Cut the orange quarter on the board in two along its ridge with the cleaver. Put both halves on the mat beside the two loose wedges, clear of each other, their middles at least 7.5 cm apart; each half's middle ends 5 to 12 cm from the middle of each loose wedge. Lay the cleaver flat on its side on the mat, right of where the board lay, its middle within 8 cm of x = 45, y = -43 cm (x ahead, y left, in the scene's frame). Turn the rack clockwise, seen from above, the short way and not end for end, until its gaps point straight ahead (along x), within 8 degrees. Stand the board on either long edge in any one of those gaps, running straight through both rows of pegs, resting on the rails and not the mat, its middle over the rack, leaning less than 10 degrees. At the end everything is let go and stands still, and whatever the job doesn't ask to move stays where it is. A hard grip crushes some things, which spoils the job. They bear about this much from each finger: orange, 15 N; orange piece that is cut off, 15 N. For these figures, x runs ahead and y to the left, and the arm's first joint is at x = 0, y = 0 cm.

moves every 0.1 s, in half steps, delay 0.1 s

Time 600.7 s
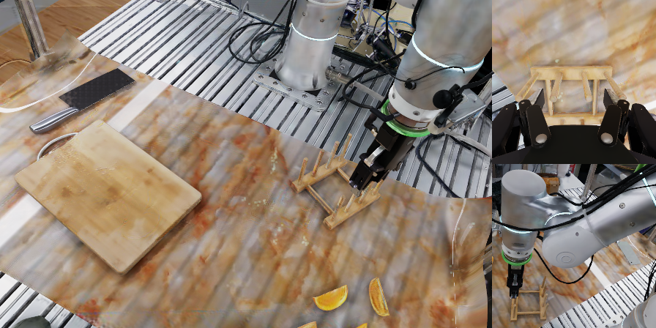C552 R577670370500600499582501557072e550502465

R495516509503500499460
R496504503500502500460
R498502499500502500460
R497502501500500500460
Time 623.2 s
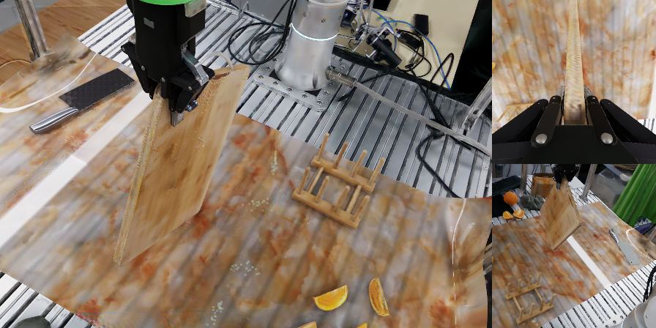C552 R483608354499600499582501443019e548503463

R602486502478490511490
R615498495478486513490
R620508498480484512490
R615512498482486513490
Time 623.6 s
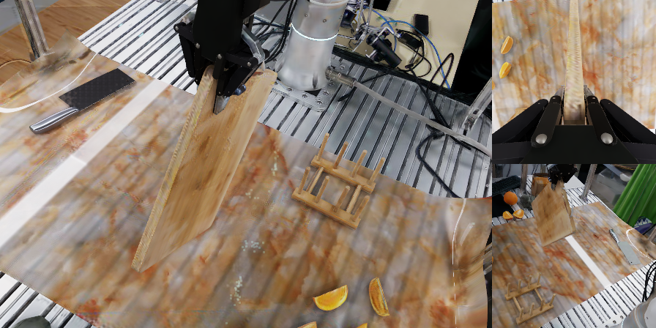C552 R498603354490598484584499445019e548500487

R612510496480486512490
R613510494488488510490
R616510496497492505490
R616506487498494504490
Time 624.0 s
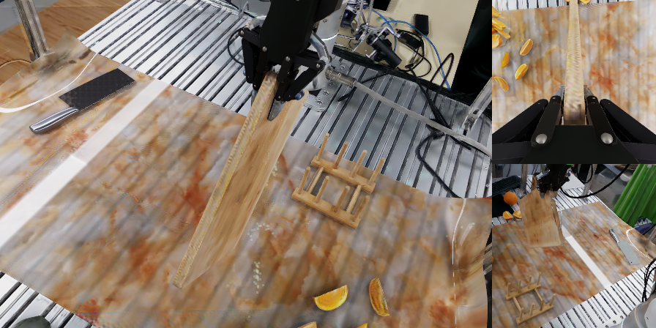C552 R519605353484595474586500449019e548501501

R616498478496494503490
R615496477496492503490
R614498479496492503490
R597496482498494504490
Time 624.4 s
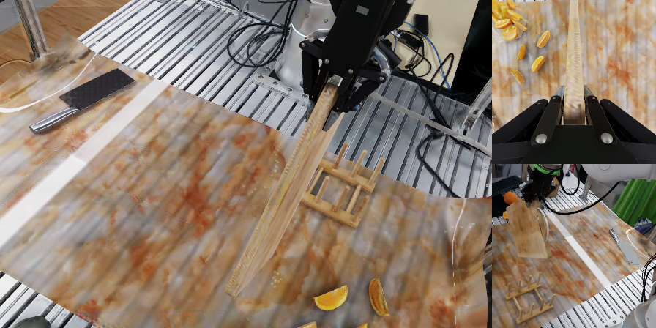C552 R536605350484595472586500449019e548502501

R580496484499494502490
R547494486
R523492489
R511494492
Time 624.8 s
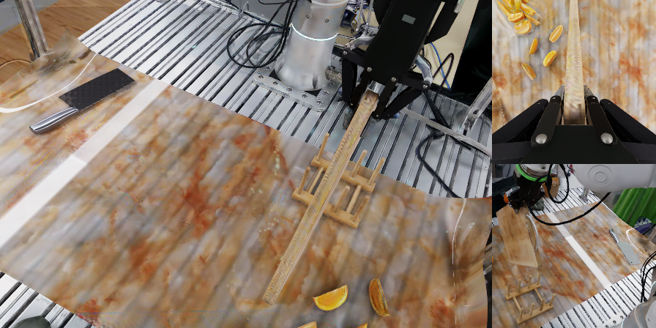C552 R547605349483594471587500450019e548501499

R510494494
R510494494
R507494495
R504496496
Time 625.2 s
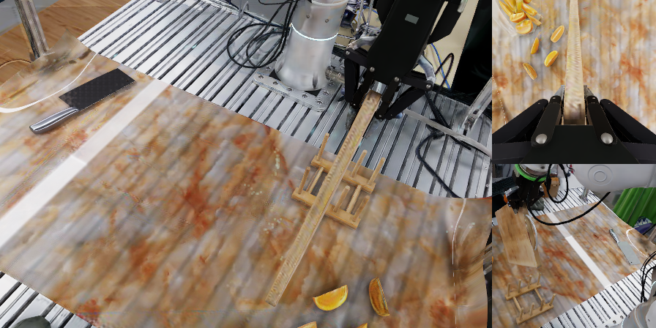C552 R548605349483594471587500451019e548501499

hold
hold
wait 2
R506512510
R511524522
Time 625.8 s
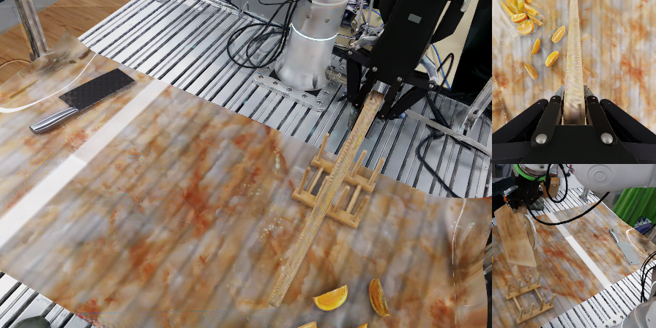C552 R549605348483594470587500451019e548501499

R515536532
R514542534
R519536546504498500490
R523532556508500497490
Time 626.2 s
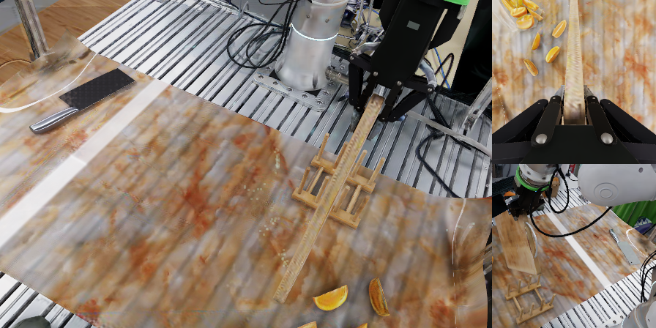C552 R552610353484594470587500451019e548502502

R535528572512500495490
R546532586515498492490
R550540592518498491490
R547546593517498493490
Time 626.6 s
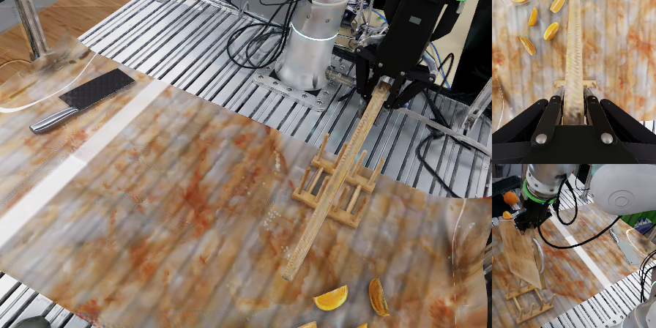C552 R559614365488597477587499451019e547503508

R544552590517500493490
R542560593520500492490
R540566590520498492490
R537568586519498494490
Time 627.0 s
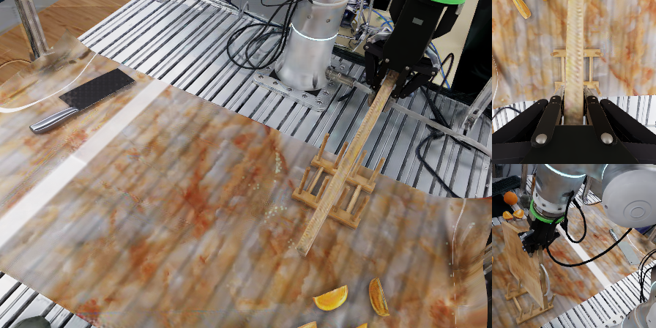C552 R569622381495599488587498451019e545505512

R533570582519498494490
R530572578519500494490
R523560565513500497490
R517550556507500499490
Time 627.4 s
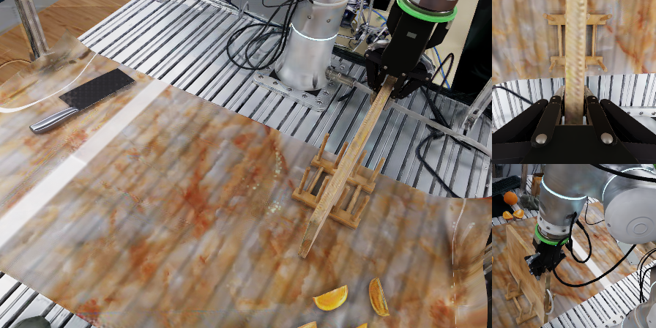C552 R576633394500600498587499451019e545505513

R514538547
R512534542
R511530537
R509530536
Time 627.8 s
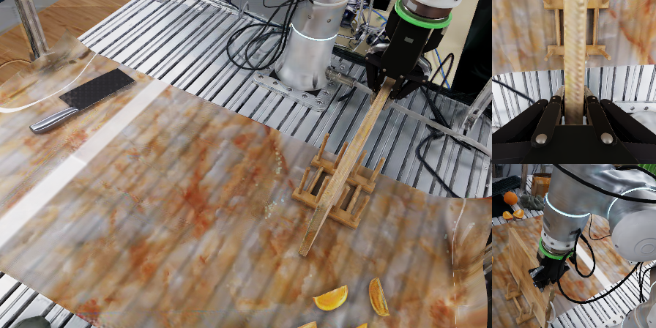C552 R579639400501600498587499451019e544506515

R502522528
R498516521
R495512513
R496510512
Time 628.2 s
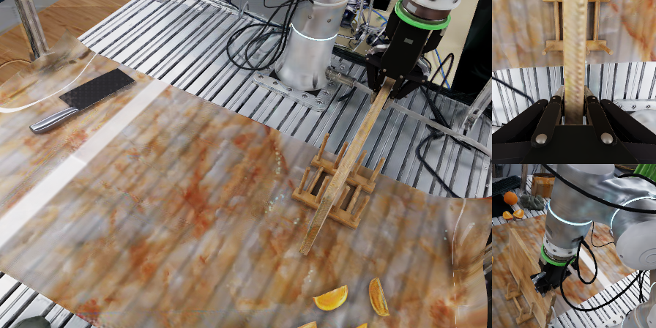C552 R580641403501600499587499451019e543506516

R496510512
R496510512
R496508512
R496506507
R498504504
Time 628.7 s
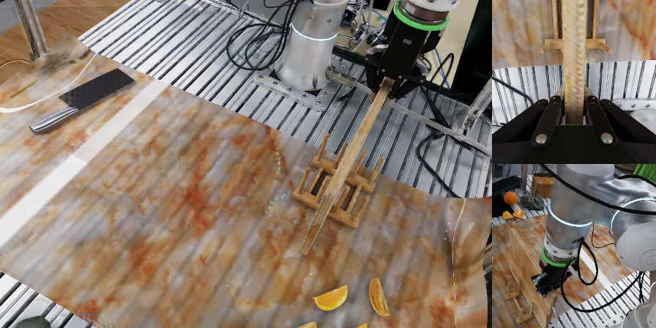C552 R580642404500600499587499451019e543506516

hold
hold
R500500500500500500526
R500500500500500500526
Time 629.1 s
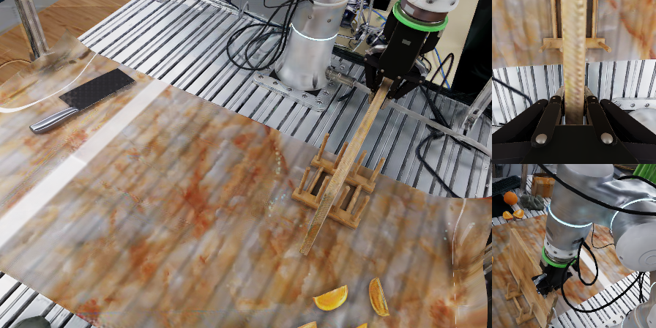C552 R580642404500600500587500451019e543506516

R500500500500500500526
R500500500500500500516
hold
hold
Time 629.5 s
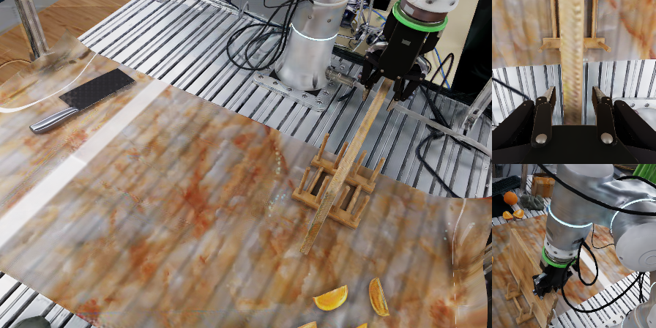C552 R580642404500600500587500451045e543506516

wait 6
R500484500
R500468500
R501438489
R500420482
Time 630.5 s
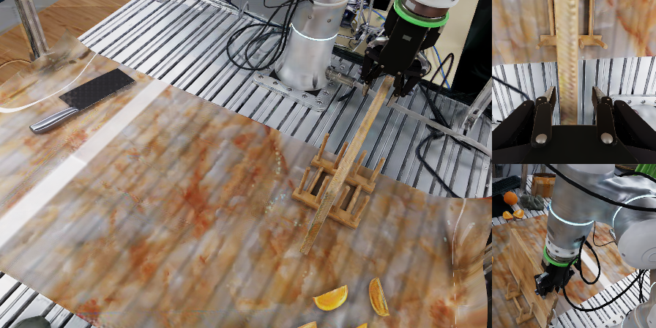C552 R580639406499600502587501451045e543507517

R492414462496502498515
R484414452496502498515
R482434455496502498514
R486454461
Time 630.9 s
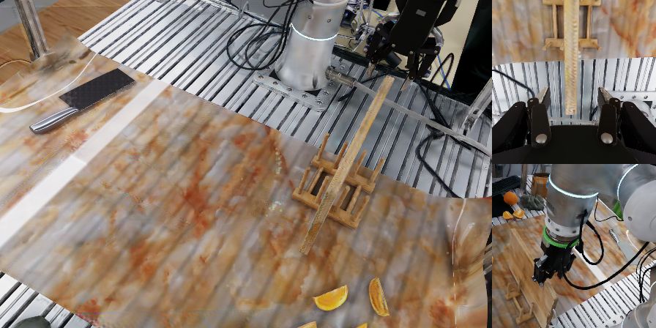C552 R578625401499600501588501452059e543507518

R490478479
R492492489
R493496496
R493498496
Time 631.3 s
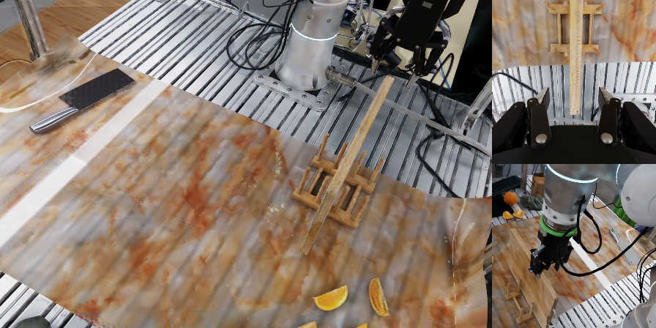C552 R578621398500600500588500452059e544506517

R493498496
R493498496
R495498497
R496498498
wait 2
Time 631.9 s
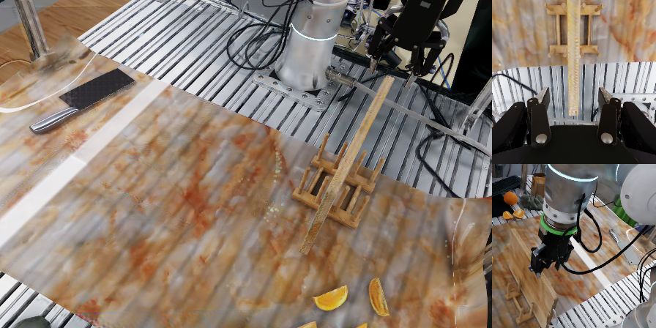C552 R577621398500600500588500452059e544506517

hold
hold
hold
hold
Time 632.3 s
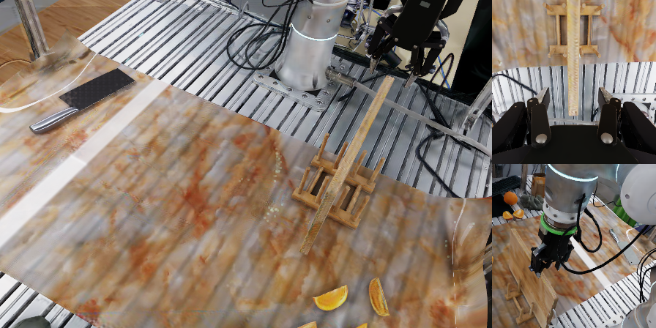C552 R577621398500600500587500452059e544506517

hold
hold
hold
hold
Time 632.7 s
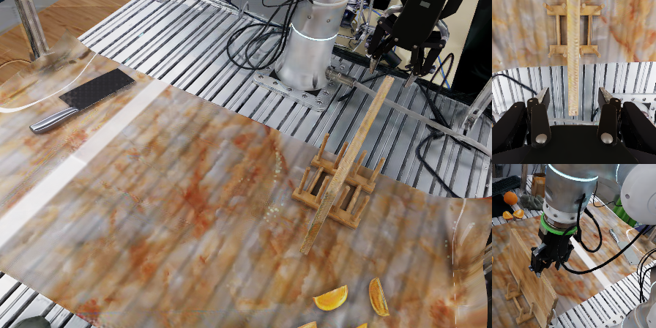C552 R577621398500600500587500452059e544506517

hold
hold
hold
hold
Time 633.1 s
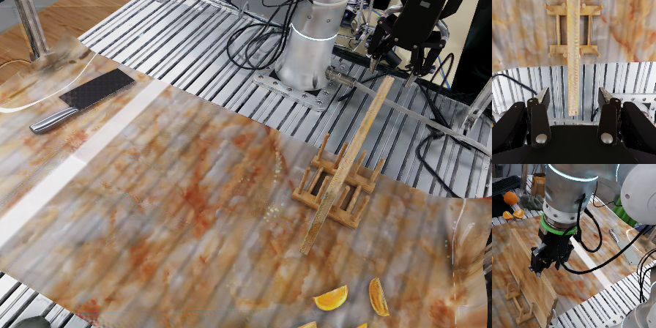C552 R577621398500600500587500452059e544506517

done
